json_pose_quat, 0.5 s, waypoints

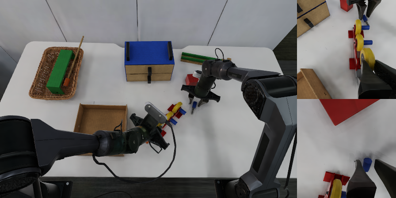R 365 -238 23, -12 4 -99, -37 -93 0, 33. L 221 -48 103, 47 -47 -75, -69 -72 2, 18. Camera 0 10 733, 47 -4 -88, -2 -100 3
{"right": {"position": [0.365, -0.238, 0.023], "rotation": [0.010, -0.980, 0.188, 0.061], "gripper": 0.033}, "left": {"position": [0.221, -0.048, 0.103], "rotation": [0.139, 0.869, -0.345, 0.326], "gripper": 0.018}}

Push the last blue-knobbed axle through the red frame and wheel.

{"right": {"position": [0.361, -0.239, 0.018], "rotation": [0.010, -0.980, 0.187, 0.065], "gripper": 0.032}, "left": {"position": [0.225, -0.048, 0.077], "rotation": [0.136, 0.869, -0.343, 0.329], "gripper": 0.000}}
